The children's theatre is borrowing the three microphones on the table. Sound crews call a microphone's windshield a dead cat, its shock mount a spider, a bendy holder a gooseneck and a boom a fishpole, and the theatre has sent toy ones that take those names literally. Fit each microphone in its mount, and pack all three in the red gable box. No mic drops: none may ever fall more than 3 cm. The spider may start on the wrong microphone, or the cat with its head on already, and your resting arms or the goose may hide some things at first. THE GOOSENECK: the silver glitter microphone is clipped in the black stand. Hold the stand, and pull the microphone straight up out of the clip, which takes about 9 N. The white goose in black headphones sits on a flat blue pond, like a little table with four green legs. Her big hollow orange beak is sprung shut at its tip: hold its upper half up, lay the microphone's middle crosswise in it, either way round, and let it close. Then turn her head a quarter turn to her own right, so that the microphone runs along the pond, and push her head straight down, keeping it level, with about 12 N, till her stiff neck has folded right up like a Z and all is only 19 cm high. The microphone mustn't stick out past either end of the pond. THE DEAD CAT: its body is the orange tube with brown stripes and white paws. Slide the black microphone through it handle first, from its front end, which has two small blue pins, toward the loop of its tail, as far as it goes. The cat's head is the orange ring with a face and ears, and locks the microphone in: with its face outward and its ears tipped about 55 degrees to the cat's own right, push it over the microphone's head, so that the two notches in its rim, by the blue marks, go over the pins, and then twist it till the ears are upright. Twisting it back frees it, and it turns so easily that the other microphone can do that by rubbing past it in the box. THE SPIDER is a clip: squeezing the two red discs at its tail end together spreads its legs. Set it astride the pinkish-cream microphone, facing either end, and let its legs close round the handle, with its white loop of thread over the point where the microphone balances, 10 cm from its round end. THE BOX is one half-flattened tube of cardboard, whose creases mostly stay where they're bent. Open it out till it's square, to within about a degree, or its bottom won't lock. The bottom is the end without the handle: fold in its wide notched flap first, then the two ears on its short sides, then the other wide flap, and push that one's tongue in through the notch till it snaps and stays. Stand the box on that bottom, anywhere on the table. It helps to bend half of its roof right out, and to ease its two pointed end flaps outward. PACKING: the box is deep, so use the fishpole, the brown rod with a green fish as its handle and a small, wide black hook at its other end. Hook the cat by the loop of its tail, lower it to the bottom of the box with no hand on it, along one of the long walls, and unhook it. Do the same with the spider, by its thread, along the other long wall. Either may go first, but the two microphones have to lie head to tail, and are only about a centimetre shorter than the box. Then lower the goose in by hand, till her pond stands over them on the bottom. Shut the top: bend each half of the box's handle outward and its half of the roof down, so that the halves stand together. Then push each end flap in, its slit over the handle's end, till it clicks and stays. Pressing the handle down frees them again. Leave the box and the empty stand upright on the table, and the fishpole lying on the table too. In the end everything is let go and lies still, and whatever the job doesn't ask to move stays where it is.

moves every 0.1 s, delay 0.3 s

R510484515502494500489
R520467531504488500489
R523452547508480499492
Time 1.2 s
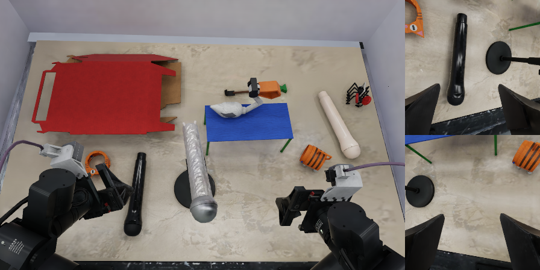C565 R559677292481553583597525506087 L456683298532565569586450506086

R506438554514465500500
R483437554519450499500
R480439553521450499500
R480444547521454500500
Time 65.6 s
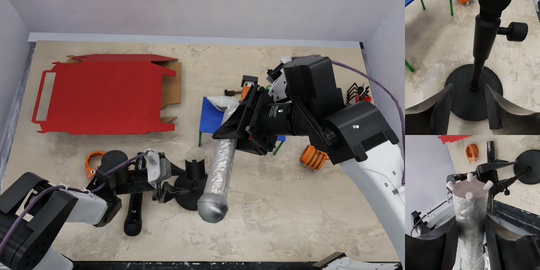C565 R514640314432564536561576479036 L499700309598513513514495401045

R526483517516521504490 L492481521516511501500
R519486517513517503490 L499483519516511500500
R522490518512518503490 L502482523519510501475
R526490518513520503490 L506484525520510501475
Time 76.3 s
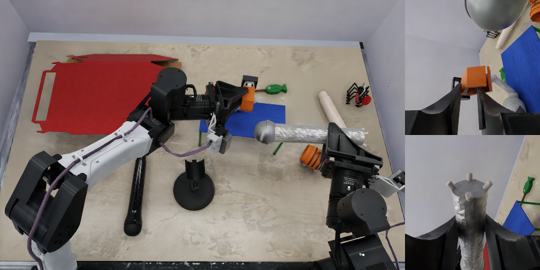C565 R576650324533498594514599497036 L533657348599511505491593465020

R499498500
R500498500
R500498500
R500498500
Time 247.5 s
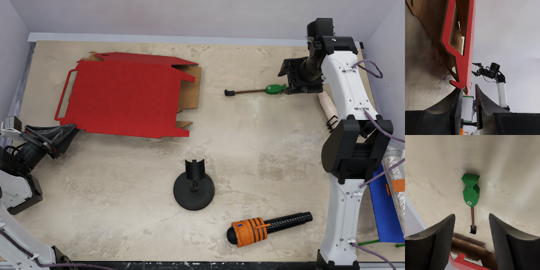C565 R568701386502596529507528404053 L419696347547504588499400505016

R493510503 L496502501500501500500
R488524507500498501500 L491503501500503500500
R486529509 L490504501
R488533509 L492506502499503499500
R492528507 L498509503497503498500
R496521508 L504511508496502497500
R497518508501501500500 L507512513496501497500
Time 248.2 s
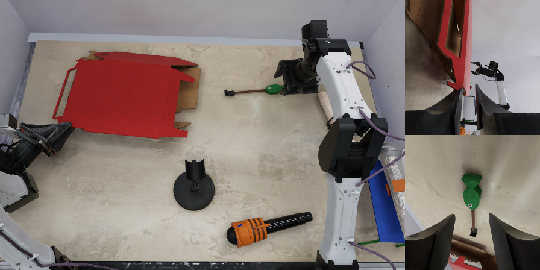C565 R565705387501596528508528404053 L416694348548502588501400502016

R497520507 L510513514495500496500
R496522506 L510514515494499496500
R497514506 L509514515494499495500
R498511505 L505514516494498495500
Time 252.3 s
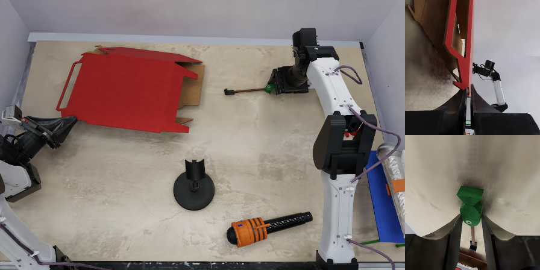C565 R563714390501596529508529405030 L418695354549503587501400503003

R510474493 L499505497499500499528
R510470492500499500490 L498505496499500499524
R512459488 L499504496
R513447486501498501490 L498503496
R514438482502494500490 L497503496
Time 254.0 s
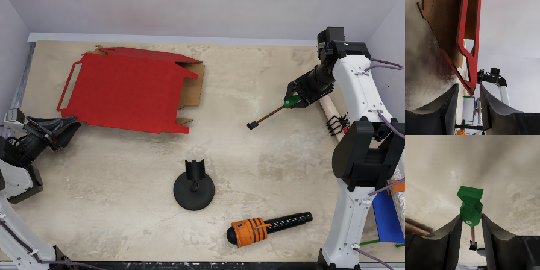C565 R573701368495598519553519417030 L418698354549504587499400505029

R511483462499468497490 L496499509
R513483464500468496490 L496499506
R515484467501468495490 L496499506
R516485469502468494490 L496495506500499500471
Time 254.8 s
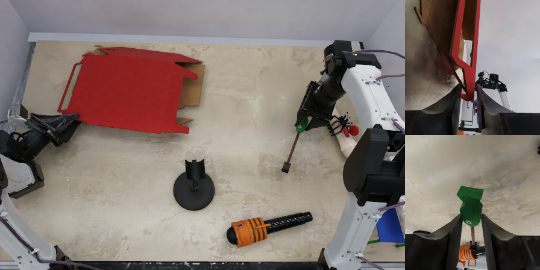C565 R578700349491599510590512459030 L419699356550504586498400506012

R516492473502469494490 L497487505
R516492473502468494490 L497487505
R515493474502468494490 L497488505
R514495474501468494490 L497488504
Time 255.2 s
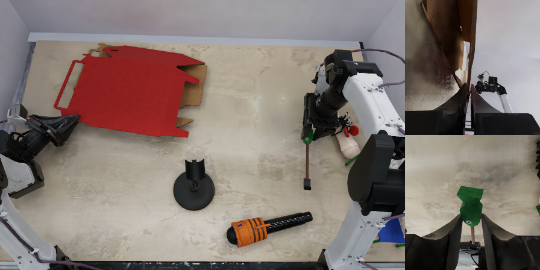C565 R582701340493600506599508486030 L419698356550504587498400506004

R513496474501467494490 L496489504
R511499476501469495490 L496489504501499501514
R509500478500473496490 L497489504501499501513
R506499483500477498490 L497489504501499501511
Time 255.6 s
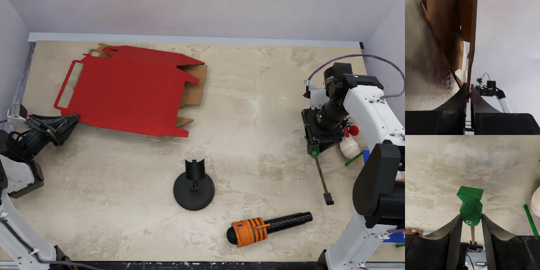C565 R586703331495600503599505513030 L419698356550504587498400506004

R503496492501483498490 L497488507
R501493498502489499490 L498489510
R500490501503493499490 L499490513502500501500
R499489501503495499490 L499492514
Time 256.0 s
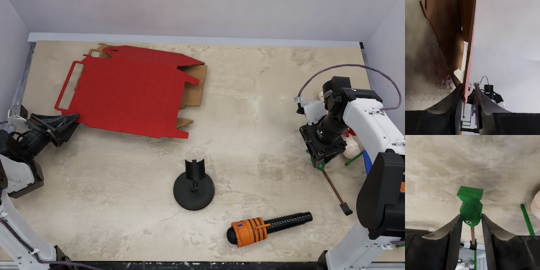C565 R589706324497600499594503535030 L419699356550505587497400508015

R499489499502496499490 L499492512
R499489498501496499490 L499494512
R498489498501497500490 L499496512
R498489498501497500490 L498496512
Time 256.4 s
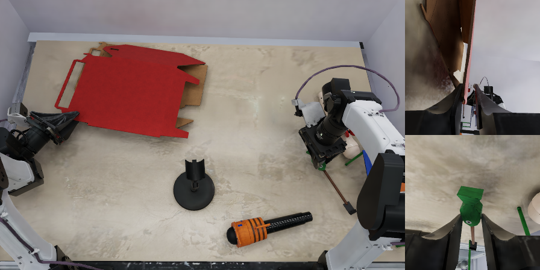C565 R589707324498600500592502540030 L419698358549505587498400507015

R498489498501497500490 L498496509
R498489498 L497495505501499500485
R498489498 L496493501502500501485
R498489498 L496493501502500501492
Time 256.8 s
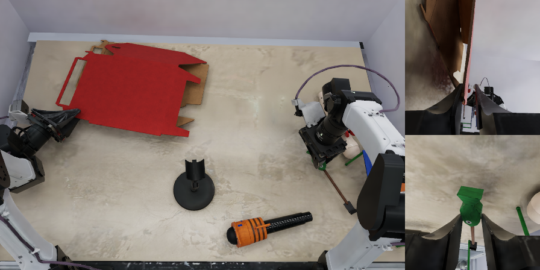C565 R590706324498600500592502540030 L420698360550505587498400507015

R498489498 L498494501
R498490498 L498495502
R498493498 L498494502
R499496498 L498495502
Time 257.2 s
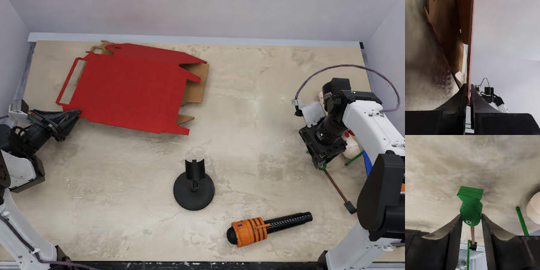C565 R590706324498600501591502541030 L420698360549504587498400506003

R500499499 L498495502
R500499499 L498495502
L498495502
L498495502
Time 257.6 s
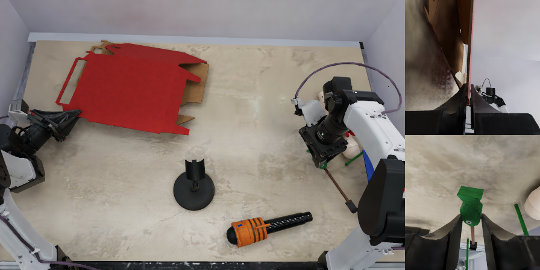C565 R589704324498600502590501543030 L420698360549504587498400506003

L498495502
L498495502
L498495501
L498495501
L498496501
L498496501
R500500502 L498496501
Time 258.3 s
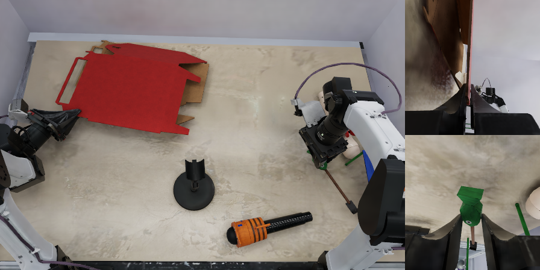C565 R589704323498600501590501543030 L420697360549504587499400506003

R500500502 L498496500
R500500502 L499496500
R500500502 L499497500
R500500502 L498496500
R500500502 L499497500
L499497500
L499497500
L499497500
L499497500
R500513500 L499492492
R500526499 L499488483499500500498
R500531498 L509485481499504500498
R499535496 L521486480499509500498
R499531496 L529494491500514501499
R499528498 L535500498500517501499
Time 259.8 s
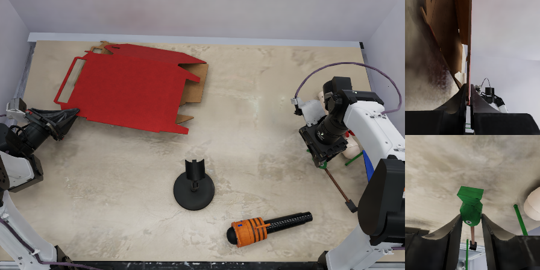C565 R589705324498600503590500543030 L419695359549504587499400505003

R499522497 L539503501500519500499
R500517496 L540502503501520500499
R499514495497500500490 L540505502501519500499
R499513493496500500490 L540510501500518500499
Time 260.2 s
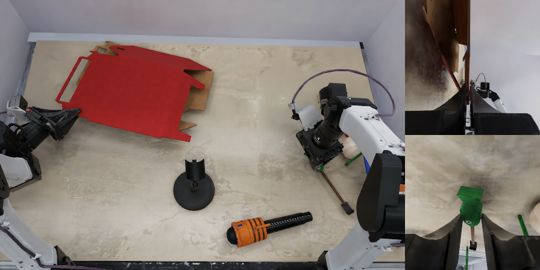C565 R589711324498600503590500543030 L424691358555505583499400506003

R499513493496500500527 L541513501499518499499
R500513493496500500527 L542513502498519498499
R498498495497501500524 L539511502499517498499
R496483498 L535509501500515498499
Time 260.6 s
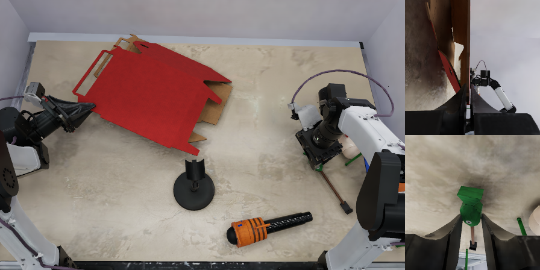C565 R589712325498600504590500543030 L434689360567503574501400503003

R494468501 L532507499501514498499
R495471502 L523507498500510498499
R492470501501499502500 L527508500501512498499
R490470498502498503500 L533509501502513498499
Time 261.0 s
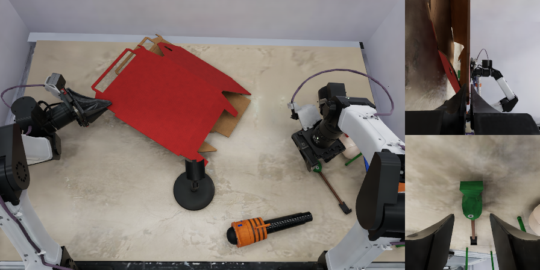C565 R589709325498600503590500543056 L445689362577501564501400501003

R487481502510494505500 L533514501502513498499
R484491511518491507500 L530518499502512498499
R482502514522489508500 L516523496501507499499
R482510517523488508500 L505526496500503499499
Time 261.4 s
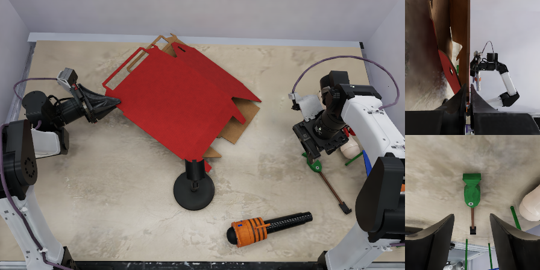C565 R587701328498600505590500545056 L452689364582500557500400500003

R481511523525488509500 L499521496
R481509526527488509500 L499516496
R481505528529488509500 L500512496
R481503530530487509500 L501510496
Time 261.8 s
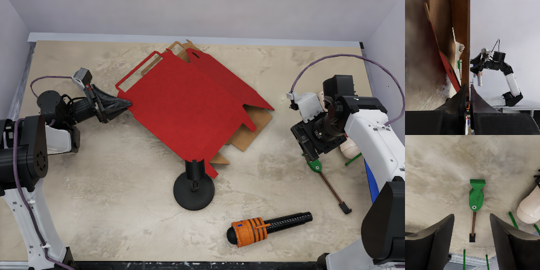C565 R583700329491597522586496551056 L457694364586498551498400500003

R481502531531487509500 L500509497
R481501532531487509500 L501508497
R482500532531487509500 L501507497
R484497532532488509500 L500508497
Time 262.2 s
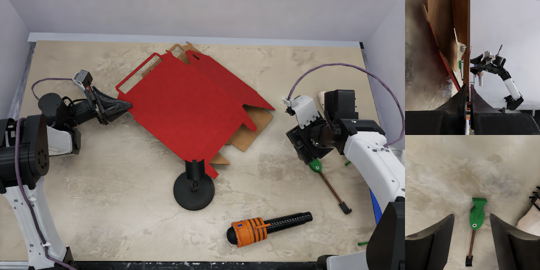C565 R580703333482589541582490557056 L457695364586498551498400499003

R485497532532488509471 L500507497
R487498530532489508471 L500507497
R486496531532489508479 L501507497
R487495530533489508500 L501507497
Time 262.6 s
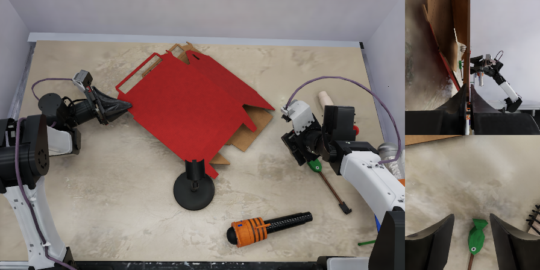C565 R575706338471577557577483562052 L457695364586498551498400499003

R486494529532489509500 L500508497
R487494525529490509500 L501508497
R490490522525491507500 L501507497
R492484520523493506500 L500507497
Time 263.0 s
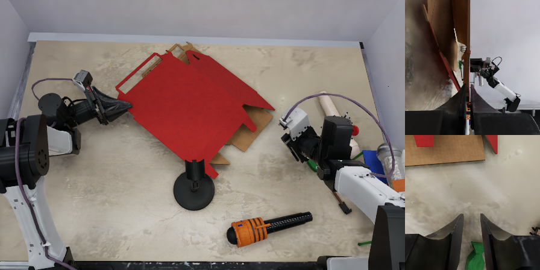C565 R571709343461559570573474563027 L457695364586498551498400499003

R493484517521494505500 L500507497
R494487512518495504500 L501507497
R494492509516495504500 L501508497
R494493507515495504500 L501508497
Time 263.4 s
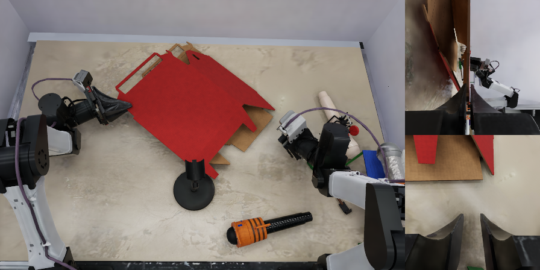C565 R567709349452543577570466563027 L457695364586498551498400499003

R495493505512496504500 L500507497
R497494502509497504500 L501507497
R498494499507498503500 L501507497
R499496497505499503500 L500507497
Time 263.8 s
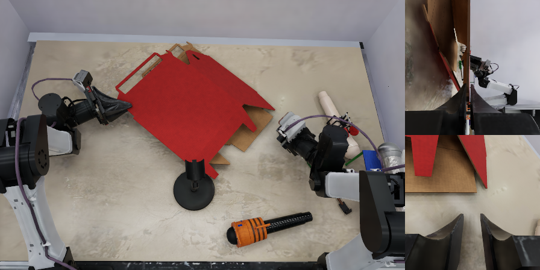C565 R566708353449533579568459561027 L457695364586498551498400499003

R500500496502499503500 L500507497
R500503495 L500508497
R500503495 L501508497
R501503495 L500507497
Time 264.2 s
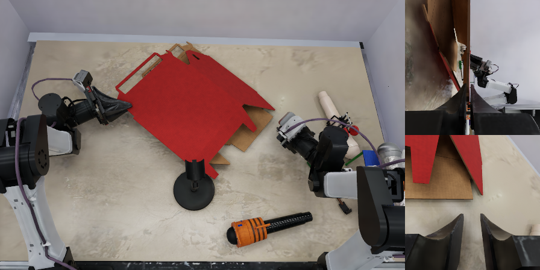C565 R565706354447527580568456559027 L457695364586498551498400499003

R501503495 L500507497
R501503495 L501508497
R501503495 L501507497
R501503495 L501507497
R502503496 L501507497
R502502497 L501508497
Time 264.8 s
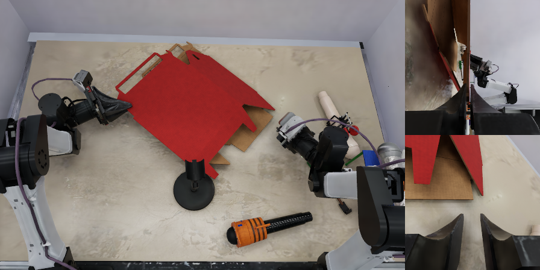C565 R565706354447527580568456559027 L457695364586498551498400499003

L500507497
L500507497
L501506497
L501506497
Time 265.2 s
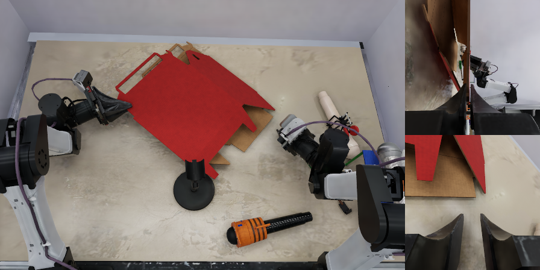C565 R565707353446527580568458560027 L457695364586498551498400498003

L501506497
L500506497
L500506497
L501505497
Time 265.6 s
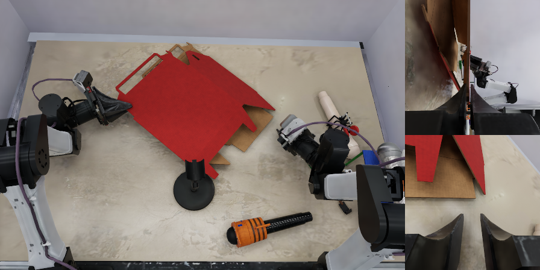C565 R565706353446526580568458560027 L457696364586498551498400499003

L501504497
L501504498
L501504498
L501504498
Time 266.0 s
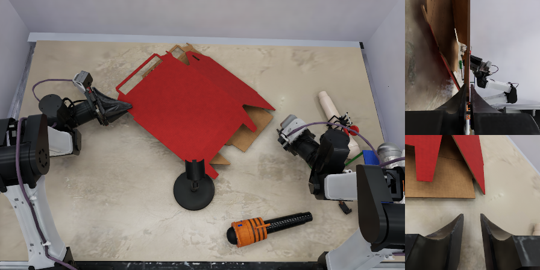C565 R565706353446526580568458560027 L457696364586498551498400499003

R498500506500498499500 L501504498
R493499520499494497500 L501504498
R489496533498490496500 L501504498
R488492537498489495500 L501502498
R490494524498491496500 L501500498
R492503506497493497500
R494508498496495498500
R495505499498497498500
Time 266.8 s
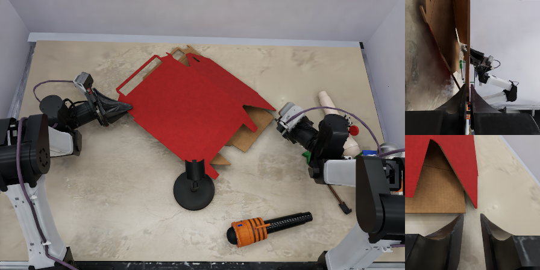C565 R564704362442526577564457563027 L457697364586498551498400500003

R496501501499497498500
R496499502500498498500
R496499502500498498500
R496498502501498498500
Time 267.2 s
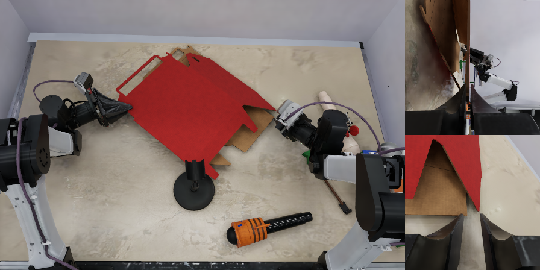C565 R563706362440529574562459567027 L457697364586498551498400500003

R497498503501498498500
R497498503501498498500
R497498503501498498500
R496498502501498498500
R496498502501498498500
R497498503
R498498503
R498498503
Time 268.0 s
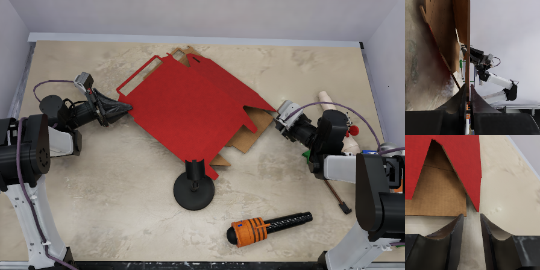C565 R563706362439529574562459567027 L457697363586498551498400500003

R498498503
R498498503
R498497503
R498497502
R498498501
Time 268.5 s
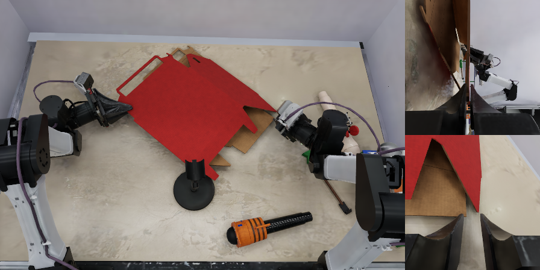C565 R563706362439529574561458567027 L457697363586498551498400500003

R498499500
R498499500
R498498501
R498498501
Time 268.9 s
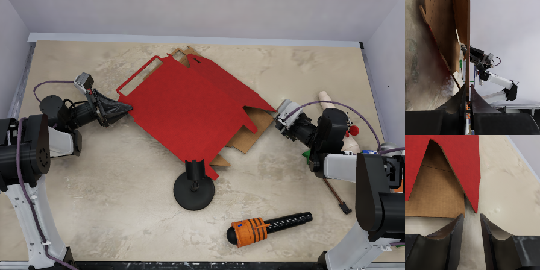C565 R563706363439530574561458567027 L457697363586498551498400500003

R498498500
R490501506499496498500
R481504511499492497500
R480504516499494498500
R482506515499498499500
R486506511499500500500
R489503513500502500500
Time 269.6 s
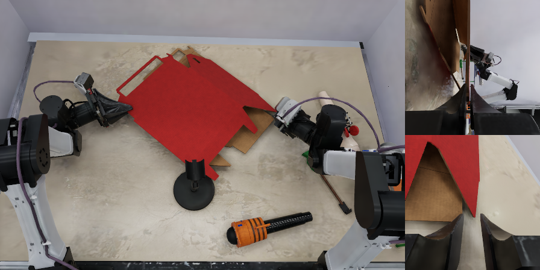C565 R561706366438530572558457569027 L457697363586498551498400500003

R489502515
R489501516501503501500
R492501511501503501500
R496499507501503501500
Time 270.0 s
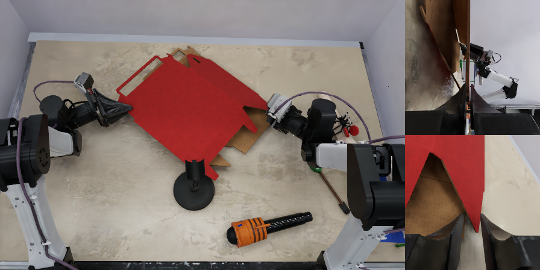C565 R556708369436532570556457571027 L457697363586498551498400500003

R499496505501503501500
R499495505501503501500
R499495505501503501486
R499495504501503501486
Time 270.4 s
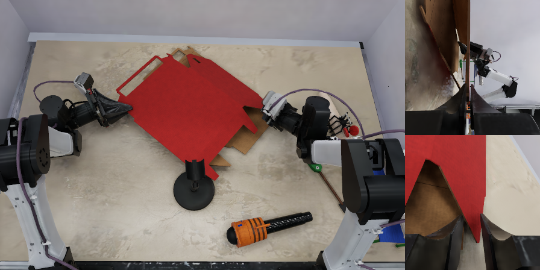C565 R554709371436532569555457571027 L457697363586498551498400500003

R499495504501503501489
R500496504501503501495
R500496504501503501495
R500496504501503501495
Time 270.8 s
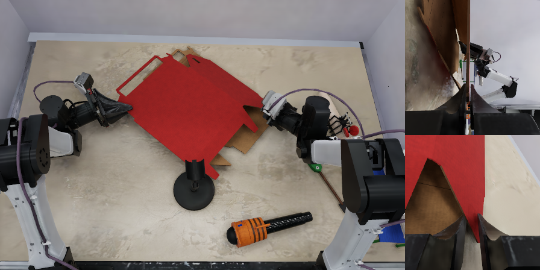C565 R554709371436532570555456571018 L457697363586498551498400500003

R501496504500503501490 L503494503
R502497504500504501490 L506488507
R504498503499504501490 L507485509
R506501501496504501494 L506484511
R508501501495504502487 L506485511
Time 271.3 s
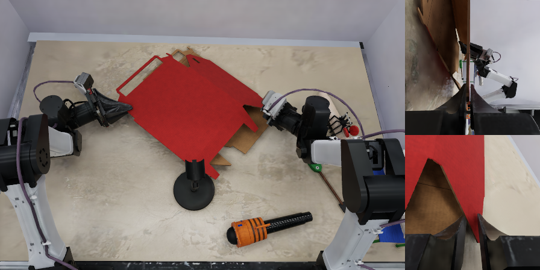C565 R554709372436531570555456571017 L457697364586498551498400500003

R509500501495504502488 L507485512
R509500500495504502489 L508485512
R510500500495504502491 L508487511
R511500499494504502493 L507488511
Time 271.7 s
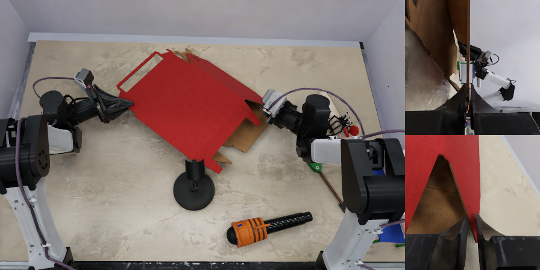C565 R554707373436530571555454570011 L458694365585499552498400501003

R511500499494504502494 L508488511
R510500499494504502495 L508488511
R510500498494504502495 L508488511
R510500498494504502500 L508488511
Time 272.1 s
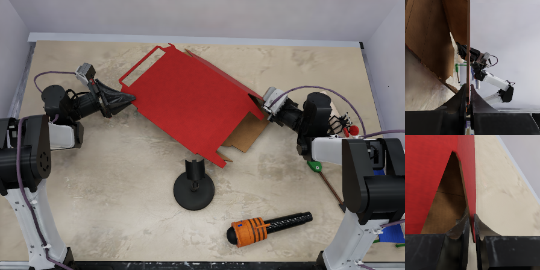C565 R555706374436529571555453569007 L460690368585498552498400501003

R509500498494503503500 L508488511
R509500497493503503500 L508489512
R508500497493502504499 L509489512
R508501497493502504499 L508490510
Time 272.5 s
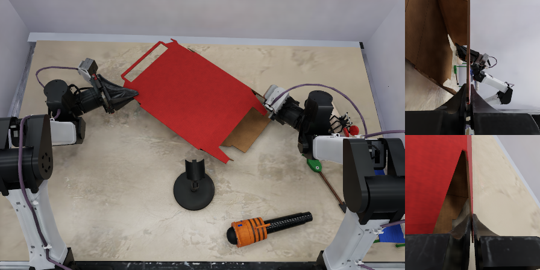C565 R555705375436528571556453569003 L462688370585499552498400501003

R507501497491502506499 L508491511
R506502497489502507499 L508492512
R505502497488502508499 L507492512
R505503497487503508499 L508494512
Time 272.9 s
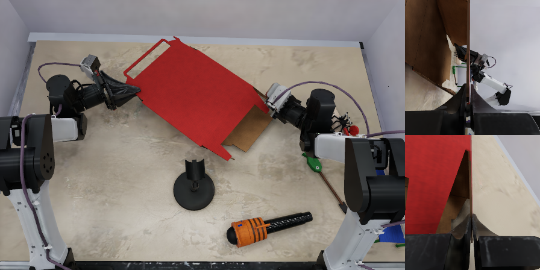C565 R556705376436529571556455569003 L464687372586499552498400502003

R505504497486503509499 L508495513
R504505496487503509499 L508496512503500500499
R504506496489502507499 L506498511
R503507495490502505499 L505500509
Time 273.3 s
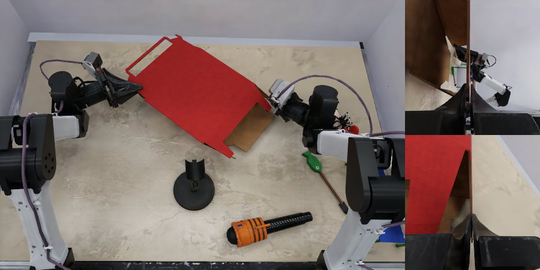C565 R557704376435530570558461571003 L465686374586500552498400503003

R502508495492502504499 L503501508
R502507495493502504499 L503500507
R503507495493502503499 L503500507503500501499
R503507495494502503499 L502501507503500501499
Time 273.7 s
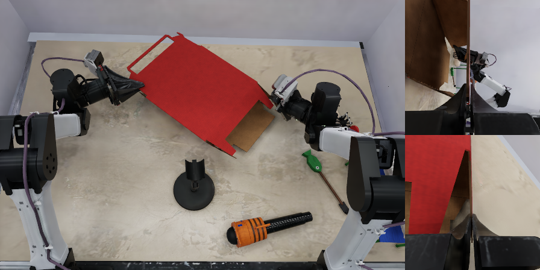C565 R558704377434531569560467573003 L466685375586500552498400503003

R502507495494502503499 L502501506503500501499
R502507495494501503499 L502501506504499501499
R502507495494501503499 L501501505504499501499
R502507495494501503499 L501502505504499501499
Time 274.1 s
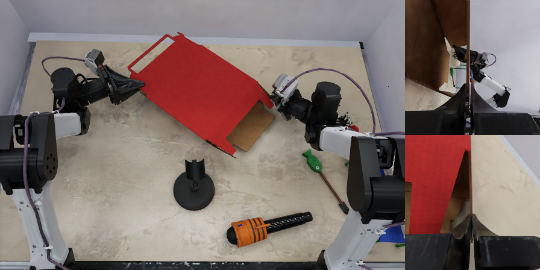C565 R558704376434531569561468573003 L467685375586500551498400504003

R502507495494501503499 L501502505504499501499
R502507495494501503499 L501502505504499501499
R502507495494501503499 L501502505504499501499
R501507495494501502499 L501502505504499501499
R501507496495501502499 L501502505504499501499
R501506497496501501499 L500502505503499500499
R501506497497501500499 L499502504
